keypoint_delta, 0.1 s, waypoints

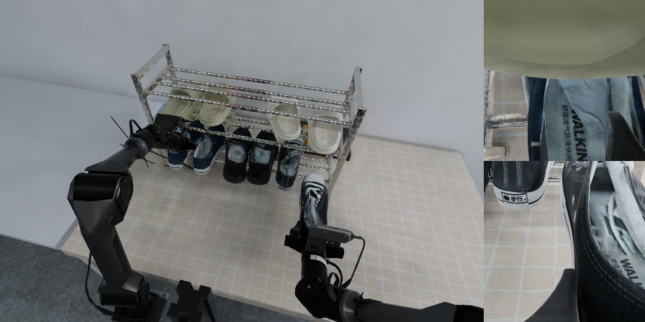R 199 652 335, 24 41 88, 97 -3 -25, 76. L -205 650 665, 26 76 60, 94 -6 -33, 23. Camera 789, 0 74 67, 100 0 0

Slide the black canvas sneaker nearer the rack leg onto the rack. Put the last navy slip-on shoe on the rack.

R499501500541498489463500509 L500504499506505490498507494
